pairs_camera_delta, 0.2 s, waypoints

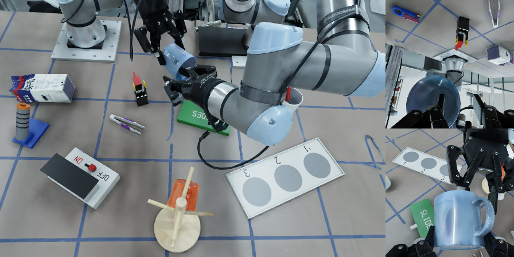R -53 -188 660, 34 81 47, -67 56 -48, 68. L -47 -135 637, -60 -42 68, -75 59 -30, 44. Camera 772, 8 -51 -86

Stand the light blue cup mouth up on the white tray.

R: position x=+0 y=-1 z=+0 rotation rx=-0.1 ry=-0.1 rz=+0.1 grip=-41 | L: position x=-3 y=-4 z=+3 rotation rx=-0.4 ry=+0.4 rz=+0.6
